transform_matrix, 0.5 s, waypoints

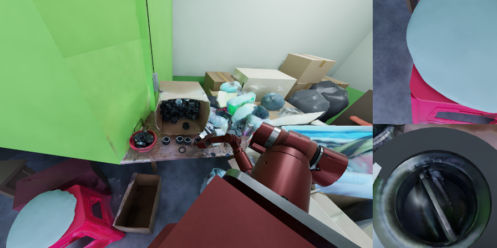R 421 -602 29, 70 0 -71, -1 -100 -1, 73. L 584 410 31, 74 1 -68, 1 -100 -1, 74. Base. Head -46 43. Camera 103 -55 739, 48 -58 -65, -73 -68 7
right matrix: 0.713 -0.010 0.701 0.421 -0.011 -1.000 -0.003 -0.602 0.701 -0.006 -0.713 0.029; gripper: 0.073
left matrix: 0.676 0.008 0.737 0.584 0.000 -1.000 0.012 0.410 0.737 -0.008 -0.676 0.031; gripper: 0.074
base: 0.000 0.000 0.000
head: -0.811 0.750

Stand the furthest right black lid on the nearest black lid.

right gripper: 0.051
